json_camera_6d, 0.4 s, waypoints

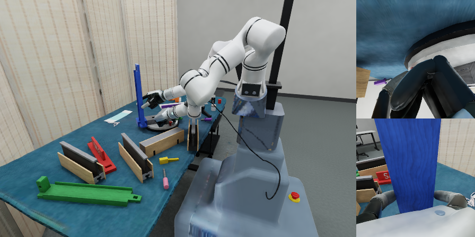R -202 -71 996, -79 49 -37, -53 -26 80, 61, tips -4 84 135, -14 135 153, -15 87 76, -34 79 72, -51 80 66. L -43 29 1061, 38 42 82, -84 -22 50, 18, tips 1 94 119, 21 115 148, 21 87 84, 37 78 73, 54 80 67. Camera 486, -1 -92 -40
{"right": {"position": [-0.202, -0.071, 0.996], "rotation": [-0.295, -0.834, -0.467, -0.533, -0.262, 0.804], "gripper": 0.061, "thumb": [-0.004, 0.084, 0.135], "index": [-0.014, 0.135, 0.153], "middle": [-0.015, 0.087, 0.076], "ring": [-0.034, 0.079, 0.072], "little": [-0.051, 0.080, 0.066]}, "left": {"position": [-0.043, 0.029, 1.061], "rotation": [-0.390, 0.882, -0.264, -0.836, -0.219, 0.502], "gripper": 0.018, "thumb": [0.001, 0.094, 0.119], "index": [0.021, 0.115, 0.148], "middle": [0.021, 0.087, 0.084], "ring": [0.037, 0.078, 0.073], "little": [0.054, 0.080, 0.067]}}

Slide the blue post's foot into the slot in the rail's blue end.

{"right": {"position": [-0.201, -0.071, 0.996], "rotation": [-0.294, -0.833, -0.469, -0.543, -0.258, 0.799], "gripper": 0.015, "thumb": [-0.004, 0.083, 0.135], "index": [-0.014, 0.135, 0.153], "middle": [-0.015, 0.087, 0.076], "ring": [-0.034, 0.079, 0.072], "little": [-0.051, 0.080, 0.066]}, "left": {"position": [-0.044, 0.029, 1.061], "rotation": [-0.394, 0.882, -0.259, -0.829, -0.220, 0.513], "gripper": 0.000, "thumb": [0.001, 0.094, 0.119], "index": [0.021, 0.115, 0.148], "middle": [0.021, 0.087, 0.084], "ring": [0.037, 0.078, 0.072], "little": [0.054, 0.080, 0.067]}}
